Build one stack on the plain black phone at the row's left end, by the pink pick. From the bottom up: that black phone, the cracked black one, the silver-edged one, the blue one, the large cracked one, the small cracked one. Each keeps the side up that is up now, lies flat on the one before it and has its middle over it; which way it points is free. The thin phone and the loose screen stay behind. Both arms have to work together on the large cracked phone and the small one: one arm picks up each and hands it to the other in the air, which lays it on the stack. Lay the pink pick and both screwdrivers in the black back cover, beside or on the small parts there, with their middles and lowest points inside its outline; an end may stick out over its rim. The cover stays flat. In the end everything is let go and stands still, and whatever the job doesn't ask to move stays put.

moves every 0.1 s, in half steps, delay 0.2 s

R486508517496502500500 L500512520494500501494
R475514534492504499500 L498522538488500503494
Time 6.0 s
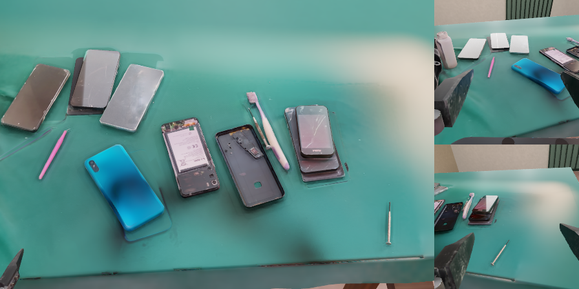C555 R595672332471530591595500531089e611680179 L428668327520524595598501479088e422680172

R457514548490504499500e560494560 L499528556483502504486e408470561
R453516554488506497500e604458570 L500534562480502504489e392456572
R447524551484502494500 L498542562477504508483
R445526551484502494500 L498538562477502506488
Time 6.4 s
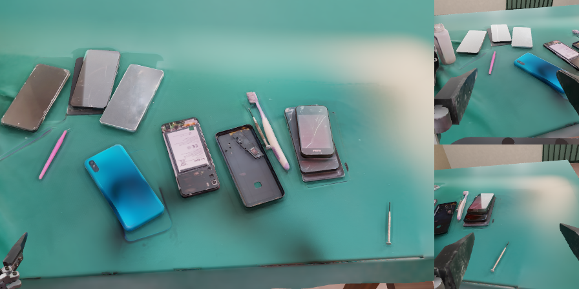C555 R592674338475534591596502526089e616681185 L428671333520531593598500479081e413679179

R451524553486504495500 L496536566479502506483e393406586
R449524553486504497500 L496540564477502508489
R450522555486504497500e548466629 L492542562477500506484
R452520558488504495500e533470632 L492538564479502508488e442410601
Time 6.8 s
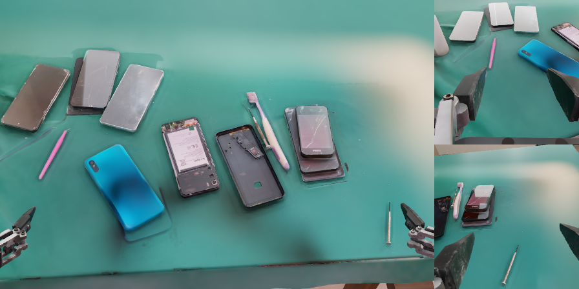C555 R582680349481545587598503520089e636671206 L428680347520548586597501477060e391663198

R454516558488504495500 L492540564477502508483e452408604
R452518558488504497500 L488538565477500508488
R452514562488506497500e488488623 L488536565479500508484
R454516560486506497500e482484621 L487534567479500508489
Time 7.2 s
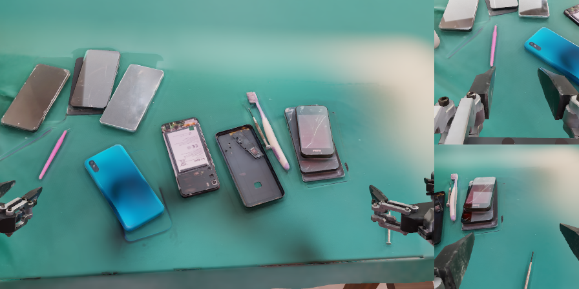C555 R574685360485554583599503516089e640667231 L428687359519561577597500475042e380647218

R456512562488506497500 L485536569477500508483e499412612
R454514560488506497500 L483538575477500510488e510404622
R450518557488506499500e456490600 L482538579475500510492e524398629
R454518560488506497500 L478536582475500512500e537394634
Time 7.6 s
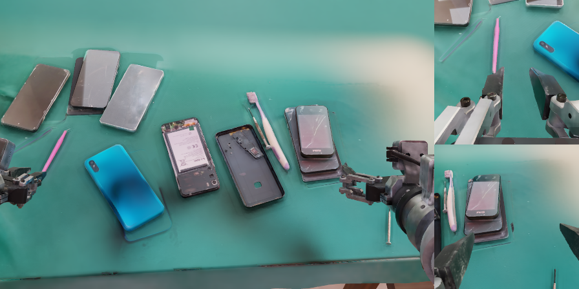C555 R565689371491563577599502510089e635667253 L429694369518571568597499474025e379634237

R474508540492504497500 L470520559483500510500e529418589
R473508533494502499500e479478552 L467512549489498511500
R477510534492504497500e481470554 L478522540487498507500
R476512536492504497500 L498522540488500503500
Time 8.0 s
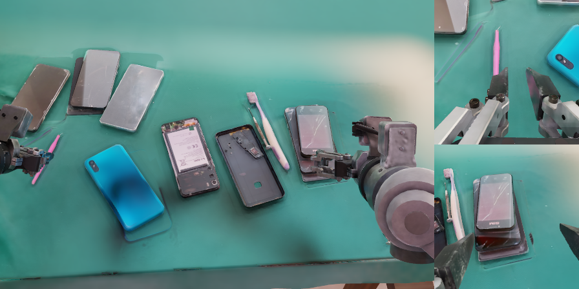C555 R558693379494568573600502507089e627667268 L427700381516581557596500473020e384619257

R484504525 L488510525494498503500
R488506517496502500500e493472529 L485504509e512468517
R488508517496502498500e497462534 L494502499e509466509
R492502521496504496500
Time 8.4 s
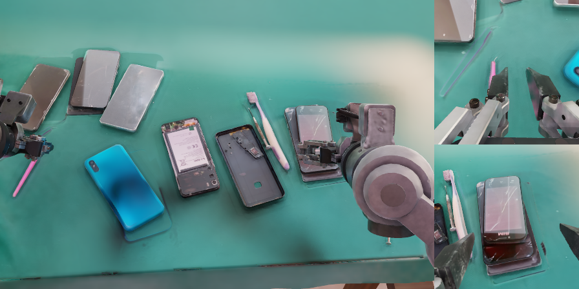C555 R554695384496571570600502504089e623663276 L426703387514584552596500473020e389614266

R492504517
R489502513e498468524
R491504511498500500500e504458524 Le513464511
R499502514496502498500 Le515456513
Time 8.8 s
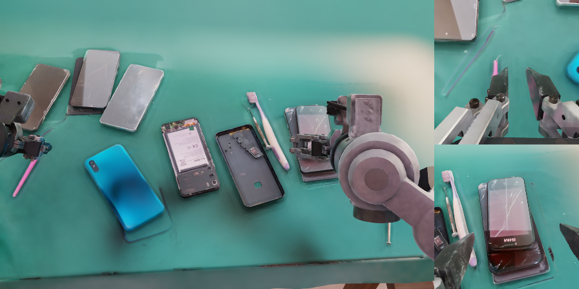C555 R551696387498573568600501502089e621659281 L426703387513585552596501473020e390610267

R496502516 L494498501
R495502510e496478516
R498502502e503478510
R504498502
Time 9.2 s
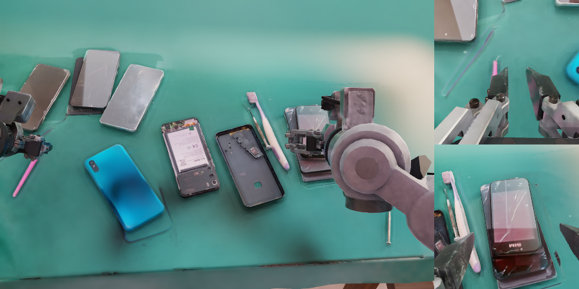C555 R551696390498574567600501501089e621654284 L426703387513585552596501473020e391607268

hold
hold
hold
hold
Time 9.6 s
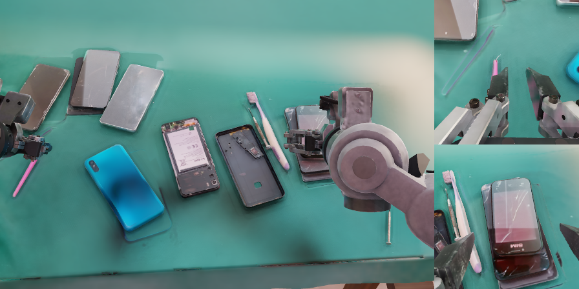C555 R550697390499574567600500502089e622652285 L426703387513585551596501473020e392606268

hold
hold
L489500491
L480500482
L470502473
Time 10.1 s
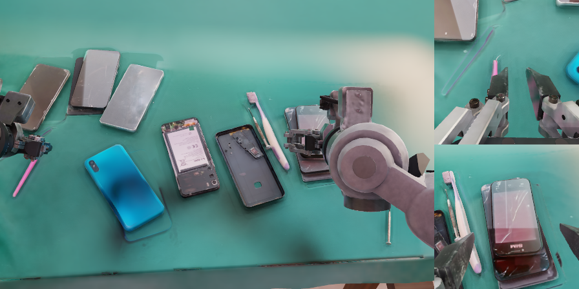C555 R550697390499574567600500502089e622651285 L426703387513585552596501473020e392605268

L475502471e492474479
L480502474e497468486
L485500485
L491502487
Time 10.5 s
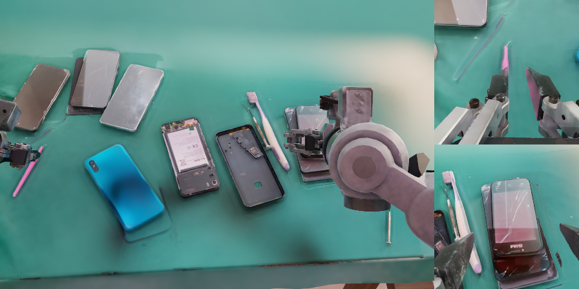C555 R550697390499574567600500502089e622651285 L420703383513584552596501474020e389603264

L489502487
L487502485e503480494
L491502485e504474496
L489500485
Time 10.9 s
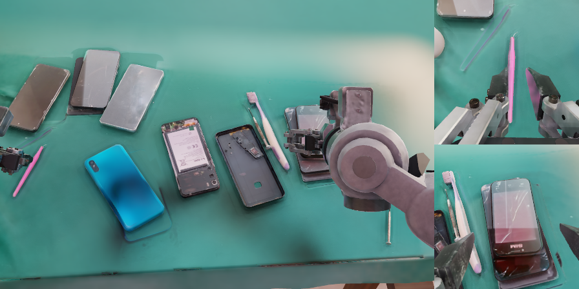C555 R550697390499574567600500502089e622651285 L418703381513585552596501474020e389601263

L491502485
L493502489
L497502494e506486503
Le508486505
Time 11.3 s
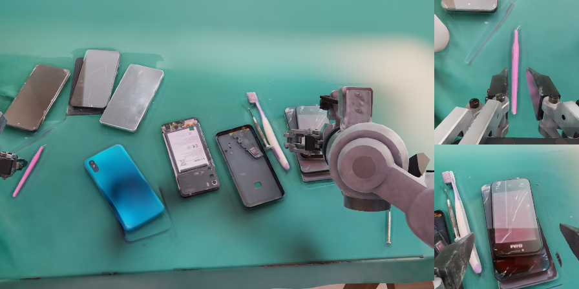C555 R550697390499574567600500502089e622651285 L416703378513585552596501474020e389598261

hold
L502502496
L502502496
L502502498
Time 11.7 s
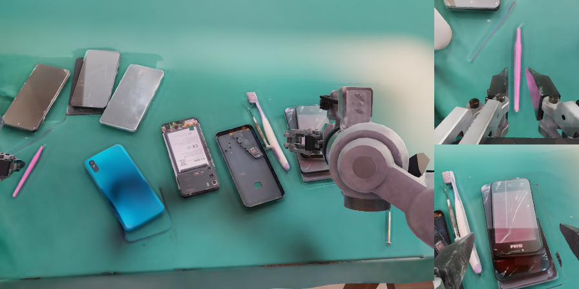C555 R550697390499574567600500502089e622651285 L416703378513585552596501474020e390596262

hold
hold
R500520518 L506516519500502500500
R498538536 L512532537500504500500
R501550532 L511540535
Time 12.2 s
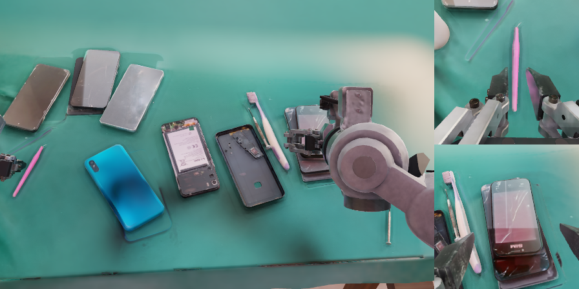C555 R550697391498574567600501502089e621651286 L416704378514585552596501473020e390596262

R500550522e492484515 L502538522
R501540512e499476514 L497530510
R505522509 L500522504e512500517
R505510507 L500512504e513494513
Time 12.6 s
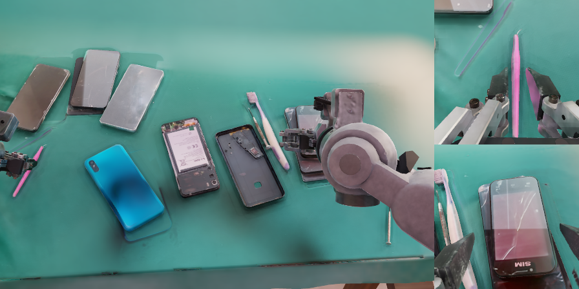C555 R549705396498575567600501502089e619651287 L418711383514585551596501472020e394599269

R502508502 L496508500
R500504502500500498461e501484506 L496506498498500502481
R498502500500500500461e501484506 L496506498498500502481
R500498500500500500469 L494506499498500500487
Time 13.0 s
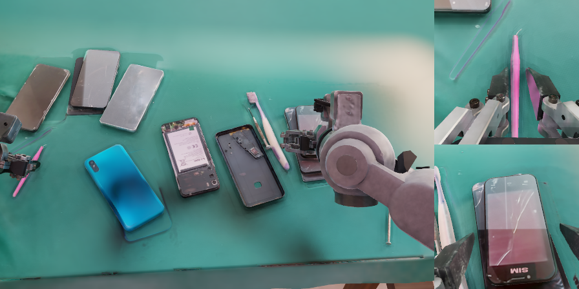C555 R550708397499575567600500501085e619650288 L419713384515584552596501471017e395599271

R502500500500500500488 L494504499500500500492
R500500500500500500489 L494504499500500502492
R500500500500500500489 L498504498500500502492
R500488500 L498490498
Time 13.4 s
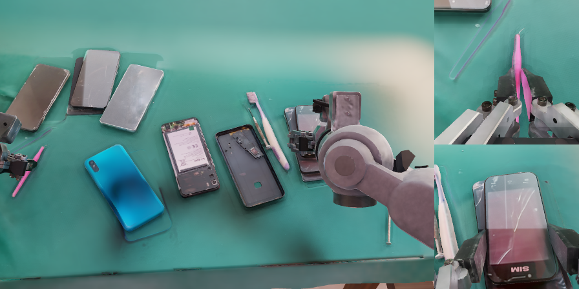C555 R550708397499575567600500501063e619648289 L418713384515584551596500471009e395599271

R500474500 L500478498
R499458486 L516462500
R499450474e520468496 L532452503
R498466482e516472498 L528466503
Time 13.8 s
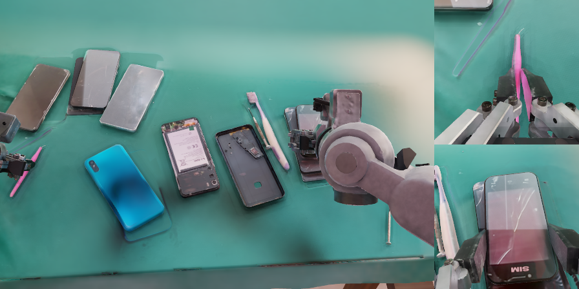C555 R550706396499575566600500501063e620647289 L418711383514585551596501472009e395598271

R500482496 L516482506
L506492503
L504494502
L504494504
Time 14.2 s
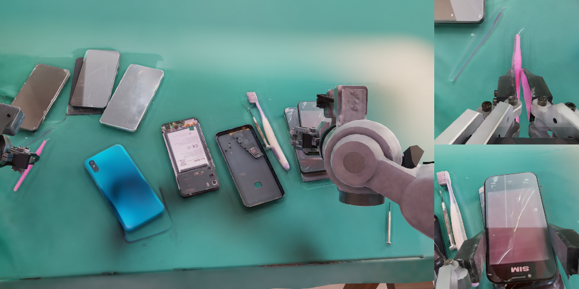C555 R550700394499575566600500501063e622643289 L421707383514585551596501471009e395595270

L504494504
L504494504
L502496502
L502496502
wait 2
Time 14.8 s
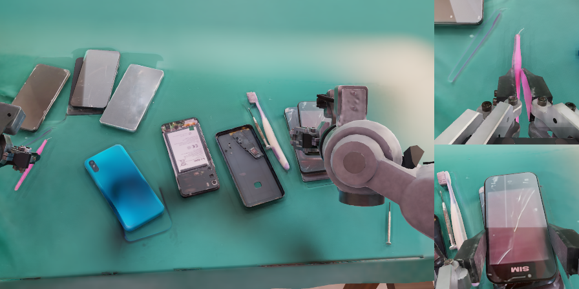C555 R550700393499575566600500501063e622643289 L422706384514585551596501471009e395595270

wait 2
R500502482500486500490 L522500500500496500492
R500504464500472500490 L544500500500492500492
R509508453500466498490 L569502497498490500492
R509512449500464498490 L577502493498490500492
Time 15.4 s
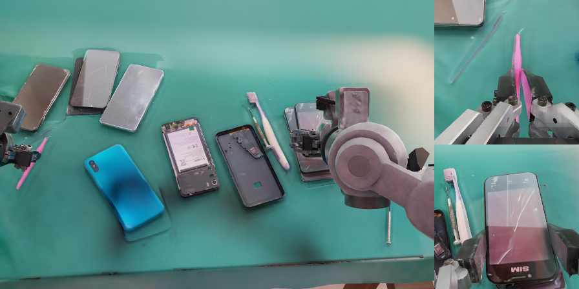C555 R549700392494574567600501508063e625642287 L423706384513585552597501474009e396595270

R507514446498464498490e555454455 L581504492498490500492
R509514445498464498490e548448457 L581504494500488500492
R511506449500462498490 L581504496500488500492
R511506449498464498490 L579506494498490500492
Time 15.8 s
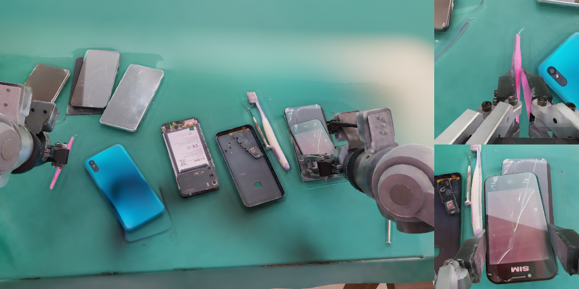C555 R549702382477574563594501534063e636637277 L437705384508585553599501484009e399594274

R511510451498464498490 L577504493498490500492
R507508450500464498490 L577504495500488500492
R511510451500466498490e523462468 L577504495500488500492
R507510450498464500490e519462474 L577504493500490500492
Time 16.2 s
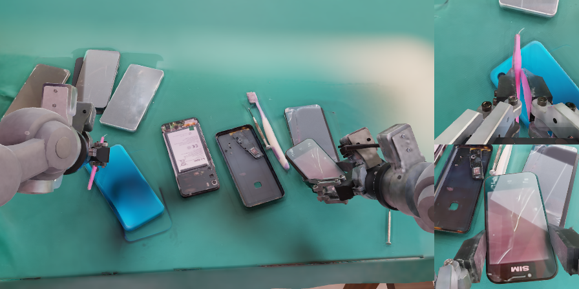C555 R550702372461574554581500559063e643630269 L452705384503585553600501494009e405594280

R509510453498464500490 L577502495500488500492e533520533
R512512457500466500490 L577504495498488500492e535526536
R512520461500468498490 L581506496498488498492
R509528465500470498490 L574502499500488500492
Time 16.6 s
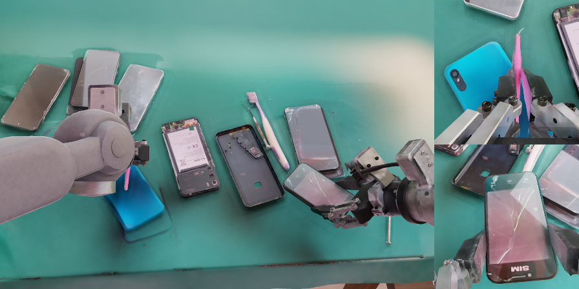C555 R550704362447574541562500578063e646625264 L466705383497585553600501504009e413596287

R506528482500484500490 L572502499500488500492
R506526497 L572502499500486500492e541544532
R504522500 L572502501500486500492e537556532
R500518498 L578504500500486498492
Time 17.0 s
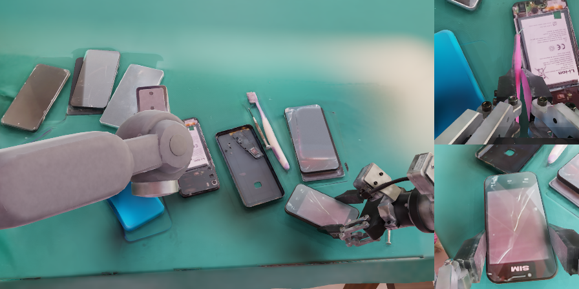C555 R550708356442574533549500587063e647624262 L479705382493585552599501512009e421598293

R500512498498500500518 L576502499500486498492
R498506498498500500518 L572502499500486500492e552552527
R500504498498500500515e497490506 L568504501500486500492e550564525
R500504498500500500505e497488506 L569510497498488496492
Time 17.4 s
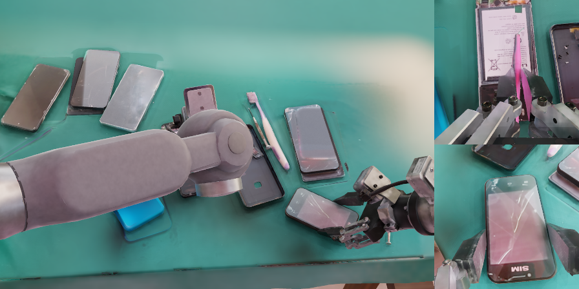C555 R551710357442574533549500587069e647625263 L495705382487585552597501523009e433607300

L546506500500492498492
L530508503500492500492
L526514501500494502492e527538507
L528514499500496500492e525542507
